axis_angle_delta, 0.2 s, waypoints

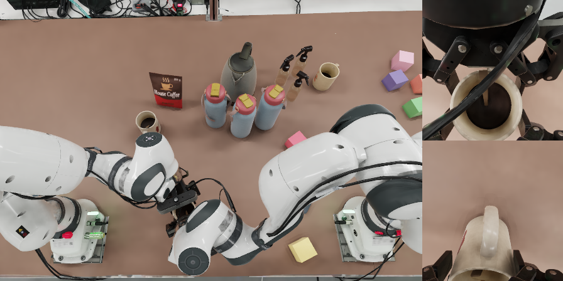R 1 115 73, 37 15 -92, -38 92 -1, 79. L 31 129 76, -38 -16 -91, -39 92 0, 79. Camera -89 8 1036, 36 2 -93, -1 -100 -2

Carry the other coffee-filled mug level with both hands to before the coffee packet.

right position: 0.3 0.4 3.0; rotation: 0.61 -0.79 -0.02 1.8; gripper: 3.9
left position: -0.3 -0.1 2.9; rotation: -0.55 0.84 -0.03 1.1; gripper: 4.0
